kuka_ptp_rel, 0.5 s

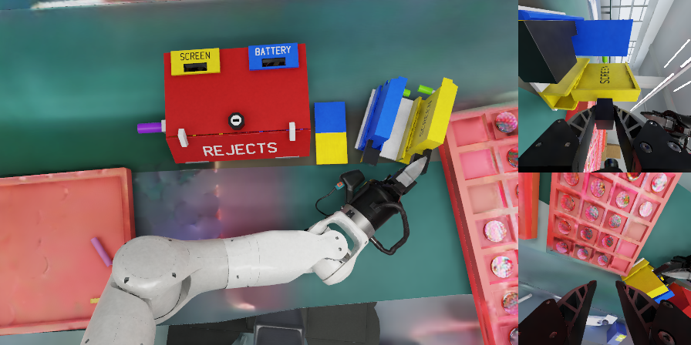R joints 56 -42 -92 -74 -97 -34 -50, 444 -470 248, 15 9 -98, -50 87 0, 32. L joints 46 -86 14 -74 -156 -34 -26, 388 -267 101, 68 -73 -7, 8 -2 100, 22. Camera 301 -1 868, 9 5 -99, 0 -100 -5

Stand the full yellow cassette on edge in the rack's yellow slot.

R: GRIP(32.5)
L: PTP_REL {A1 2.51, A2 -1.90, A3 0.36, A4 6.52, A5 0.19, A6 3.64, A7 -3.34}
L: GRIP(35.2)
